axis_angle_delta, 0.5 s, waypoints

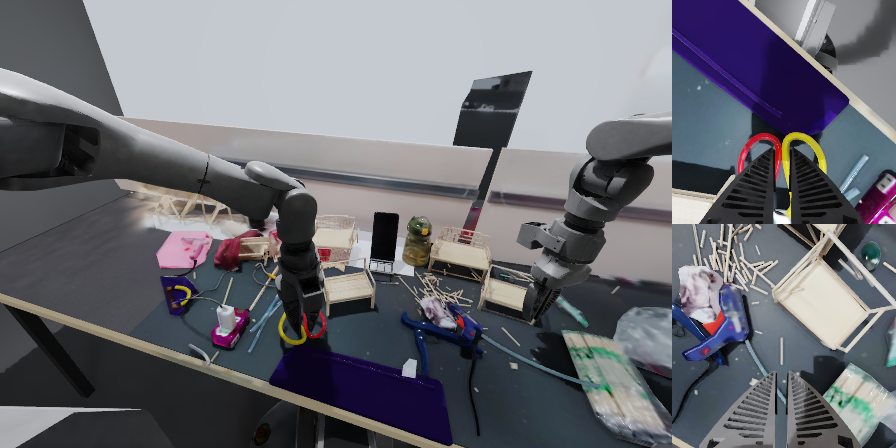R 202 -431 103, 0 0 -100, 29 -96 0, 13. L 203 100 47, 0 -1 -100, -39 92 -1, 19. Base. Camera -239 26 594, 87 0 -50, 1 -100 1

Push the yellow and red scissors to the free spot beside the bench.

right position: 0.1 0.1 0.1; rotation: -0.63 0.71 0.32 0.3; gripper: 1.3
left position: -1.0 -6.0 0.0; rotation: 0.00 0.01 1.00 26.1; gripper: 0.0
base: 0.0 0.0 0.0
